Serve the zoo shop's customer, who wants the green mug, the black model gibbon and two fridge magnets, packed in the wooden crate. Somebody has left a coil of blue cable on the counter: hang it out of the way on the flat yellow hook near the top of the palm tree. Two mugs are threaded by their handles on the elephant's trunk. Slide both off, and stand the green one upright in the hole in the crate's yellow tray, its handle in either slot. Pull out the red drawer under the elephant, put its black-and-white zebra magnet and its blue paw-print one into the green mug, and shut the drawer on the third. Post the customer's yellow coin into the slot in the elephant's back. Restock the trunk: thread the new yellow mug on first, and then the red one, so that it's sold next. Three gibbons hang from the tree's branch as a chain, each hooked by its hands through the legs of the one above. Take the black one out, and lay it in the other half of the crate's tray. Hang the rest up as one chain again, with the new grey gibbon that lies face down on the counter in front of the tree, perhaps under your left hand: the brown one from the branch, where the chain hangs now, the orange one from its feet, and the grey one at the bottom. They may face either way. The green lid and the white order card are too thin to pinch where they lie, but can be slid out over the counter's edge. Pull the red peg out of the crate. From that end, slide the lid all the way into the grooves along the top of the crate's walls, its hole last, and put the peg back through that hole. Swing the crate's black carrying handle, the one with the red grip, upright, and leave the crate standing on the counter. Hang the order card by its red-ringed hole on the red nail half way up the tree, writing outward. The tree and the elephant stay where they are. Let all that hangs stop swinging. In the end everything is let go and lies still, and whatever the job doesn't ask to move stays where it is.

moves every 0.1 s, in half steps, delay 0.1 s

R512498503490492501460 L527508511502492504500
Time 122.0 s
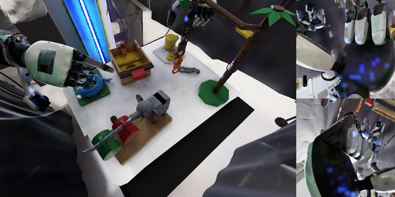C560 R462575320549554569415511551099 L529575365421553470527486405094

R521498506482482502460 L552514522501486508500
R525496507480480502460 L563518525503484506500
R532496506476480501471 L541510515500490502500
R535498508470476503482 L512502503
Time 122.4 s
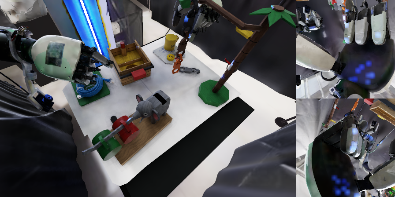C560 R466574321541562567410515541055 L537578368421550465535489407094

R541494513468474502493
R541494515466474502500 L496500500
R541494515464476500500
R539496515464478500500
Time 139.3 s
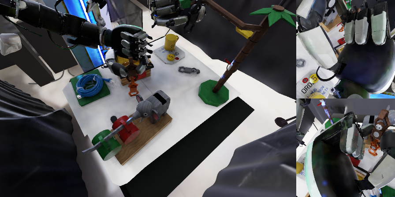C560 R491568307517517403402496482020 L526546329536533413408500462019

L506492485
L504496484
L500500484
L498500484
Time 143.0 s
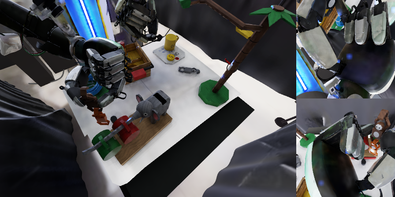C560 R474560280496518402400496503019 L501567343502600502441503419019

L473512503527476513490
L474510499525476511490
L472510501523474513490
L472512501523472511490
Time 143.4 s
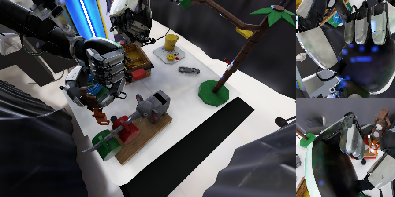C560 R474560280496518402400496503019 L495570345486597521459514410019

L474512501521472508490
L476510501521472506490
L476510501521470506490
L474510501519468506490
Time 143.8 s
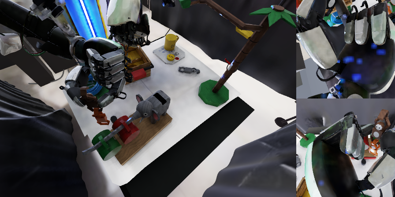C560 R474560280496518402400496503019 L491572346475592530475524406019

L474512501520468504490
L476510501518468502490
L476510501516468502490
L478510501514468502490
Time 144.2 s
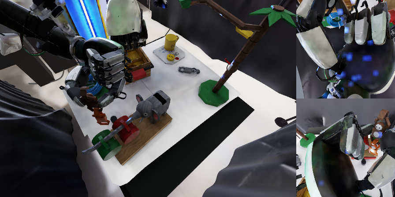C560 R474560280496518402400496503019 L487575347463586535497536407019

L480508502512472499490
L486506500508478499490
L486506500506482499490
L488508503508480499490
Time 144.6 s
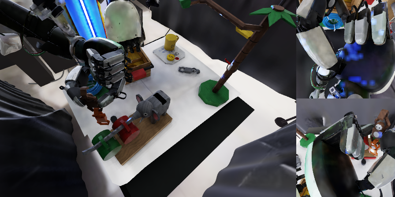C560 R474560280496518402400496503019 L483576347456583533514543411019

L487510505508480499490
L489508505506484499490
L494504503504492498490
hold
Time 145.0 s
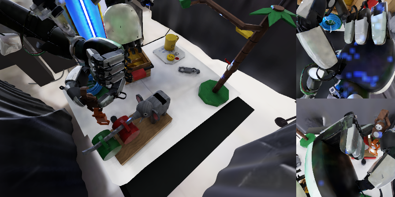C560 R474560280496518402400496503019 L481577348452582531525546415019

hold
hold
L492510503502484498490
L483520504506470497490
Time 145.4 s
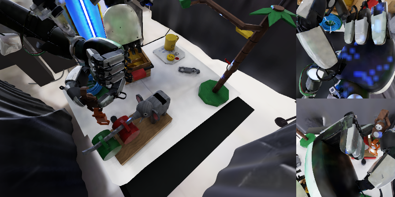C560 R474560280496518402400495503019 L481577347451582529528547416019

L485532504506480497490
L490532503504492498490
L496530502
L498518500
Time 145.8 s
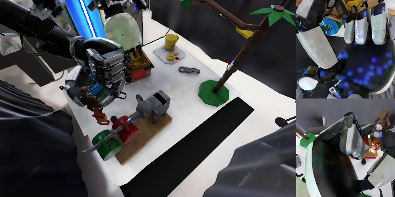C560 R474560280496518402400495503019 L479583348449582526539549422019

L498516498
L498516498
L498518500
L500516500
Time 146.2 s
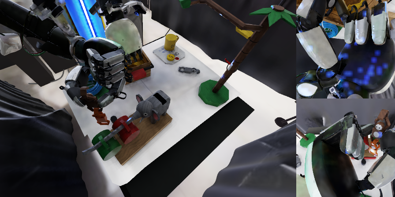C560 R474560280496518402400495503019 L479586348449582526539549422019

L500516500
L500514500
L498508500
hold
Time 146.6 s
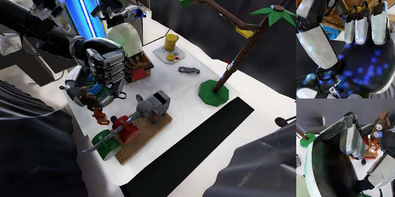C560 R474560280496518402400496503019 L479589348449582526539549422019

L498500500500498500514
L500500500500498500511
L500500500500500500509
L500500500500500500505
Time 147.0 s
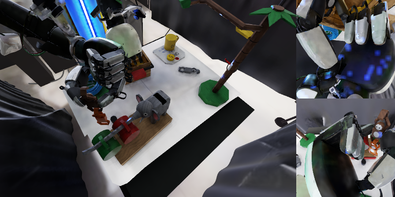C560 R474560280496518402400495503019 L479589348449582526539549422021

L500500500500500500505
hold
hold
hold
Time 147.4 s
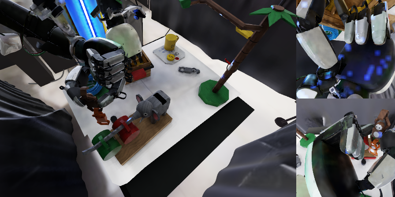C560 R474560280496518402400495503019 L479589348449582526539549422022

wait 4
L504468496
L507434493
L518430484492500501500
L530446481488502503500
L554476488483504504524
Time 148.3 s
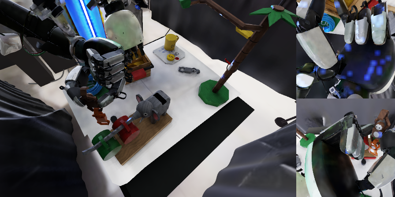C560 R474560280496518402400495503019 L482578345449583523538546420022

L570492488477504503524
L576498489477504503519
L578502491479506504511
L580506489475508505507
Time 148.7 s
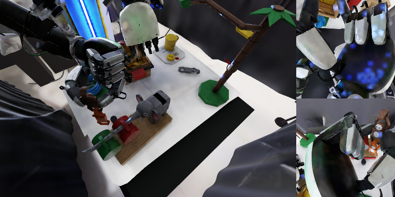C560 R474560280496518402400495503019 L494577342447584514532535412040

L580508489475508505506
L583512494477510503505
L583514494479512504500
L583516494479514506500
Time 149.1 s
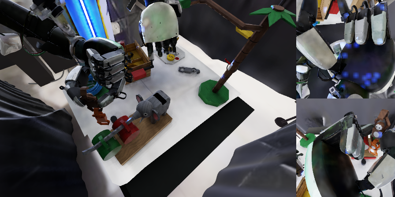C560 R474560280496518402400495503019 L506579340445583506522521405042

L587522496481516506500
L589526500483520506500
L578526503485518506500
L576528507489520507500
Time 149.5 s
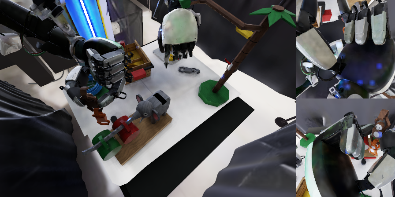C560 R474560280496518402400495503019 L520584338441580503509510401042

L573530510491524505500
L565530510495522507500
L546518505498514504500
L536516506498512502500
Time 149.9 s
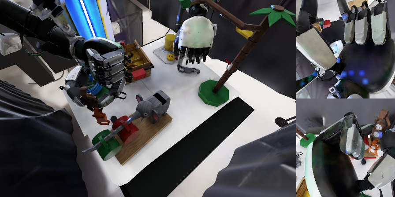C560 R474560280496518402400495503019 L531588340439579507497507400042

L525514507500510504500
L521514508499510506500
L522512505500508504500
L520510504500506502500
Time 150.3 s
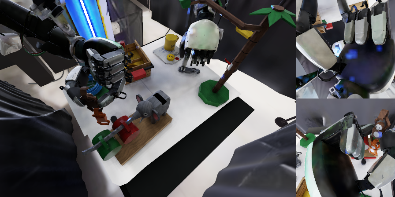C560 R474560280496518402400495503019 L535591341437577511489506401042

L516508504500506502500
L512508503500506502500
L514508504500504502500
L514508504502504502500
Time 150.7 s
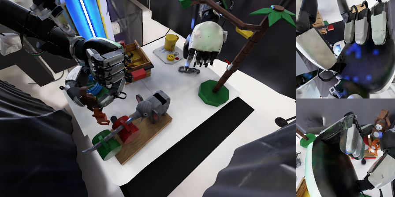C560 R474560280496518402400495503019 L539592342437576514485505401042

L508506503
L504504500
hold
hold
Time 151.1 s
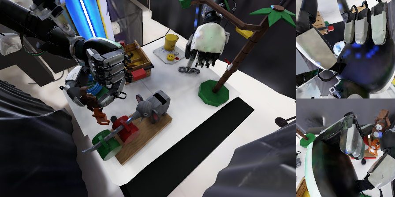C560 R474560280496518402400495503019 L540593343436576515484506401042

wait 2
L502512498500504502500
L504522498498506502500
L506528497500506502500
L502524496500506504500
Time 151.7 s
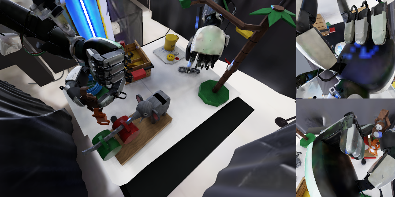C560 R474560280496518402400495503019 L541596343437576517481505402042

L500518496
L498514498
L498514498
L500516498
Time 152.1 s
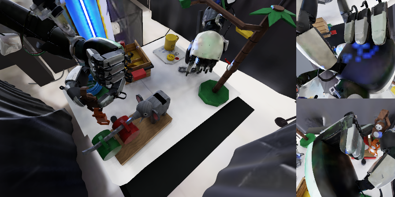C560 R474560280496518402400495503019 L541599342436575517479505402042

L500516500
L498510500
L498506500
L498506500502502498460
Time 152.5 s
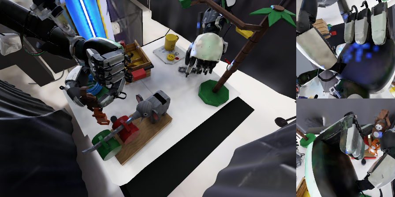C560 R474560280496518402400495503019 L541600342435574517479504402042

L498506500502502498460
L498506500502502498471
L500502500500500500485
L500502500500500500485
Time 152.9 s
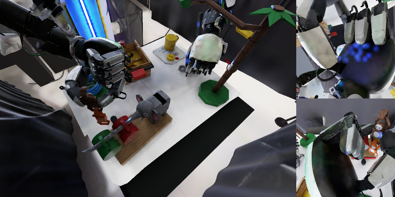C560 R474560280496518402400495503019 L541601342435574518479504402019

L498502500500500500485
hold
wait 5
R517496524502492500490 L500472500
R537494549504484498490 L500444498
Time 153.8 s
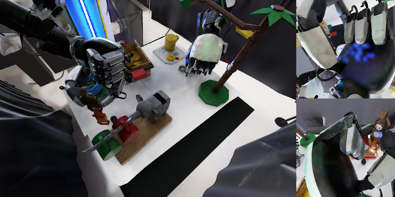C560 R474560281496518402400495503019 L541601342436574518479505402019

R535494544504486498490 L506444497
R539496547506486499490 L511462495
R543496549506484497490 L508484501
R552496556504482496490 L504490502
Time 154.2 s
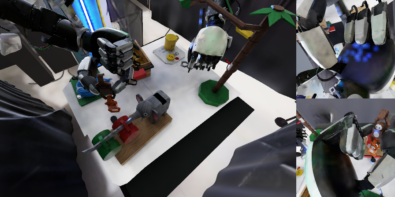C560 R481559288505520402400496494019 L542594341437575518479505402019

R555498561504480498490 L500492500
R558502557504480498490 L502492500
R560500553502480498490 L502492500
R563502550502482500490 L502494500
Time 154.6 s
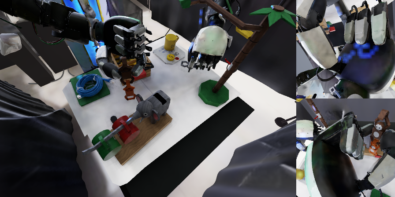C560 R491558299518522404402498481019 L542594342437575518479505402019

R563502548502482500490 L502496500
R563502548500482498490
R565500548498482498490
R567500548498484500490
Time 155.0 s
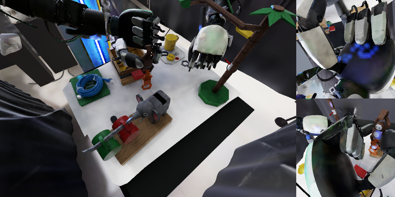C560 R504558308530522407405498469019 L542594342436575518479505402019

R567498548498484500490
R567498548498484498490
R565496546498484498490
R565492546496486498490
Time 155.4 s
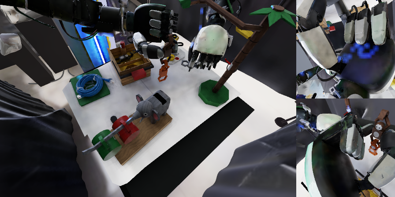C560 R514558315538520410408498461019 L542594342436575518479505402019

R559490543496488498490
R543494531498490498490
R535494526500492498490
R530492522498494500490
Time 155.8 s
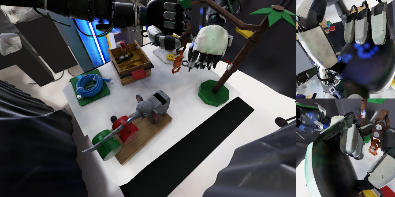C560 R525556323546518413412498453019 L542594342436575518479505402019

R528490517
R522492517500496498490
R513490512
R506486505
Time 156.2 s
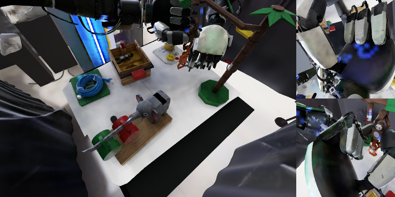C560 R528555325548517414413498452019 L542594342436575518479505402019

R504484502
R502484500
R500484502
R500484500
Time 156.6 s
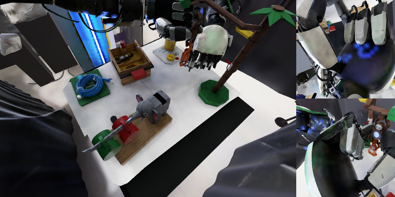C560 R529552326548517414413498451019 L542594342436575518479505402019

R500490500
R498496500
hold
hold
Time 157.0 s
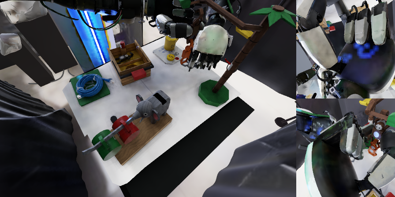C560 R529550326548517414413499451019 L542594342436575518479505402019

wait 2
R500490500498500502490
R500478502
R500470504500498502490
R500466504498498502490
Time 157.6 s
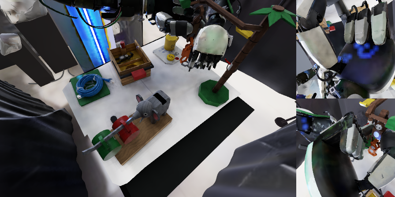C560 R529547326548516414413496451019 L542594342436575518479505402019

R500480502
R500492500
R495504507502502500490
R490508515
